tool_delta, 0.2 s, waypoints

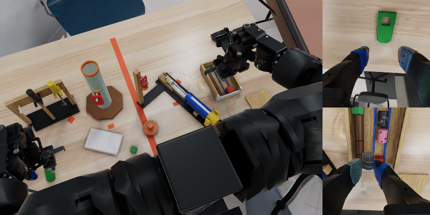R 195 729 445, -4 100 9, 91 0 40, 15. L -319 755 152, 4 99 -16, 92 3 39, 38. Camera 798, 0 91 42, 100 0 0

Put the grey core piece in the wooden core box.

R497512508500501504485 L500500500500500500501
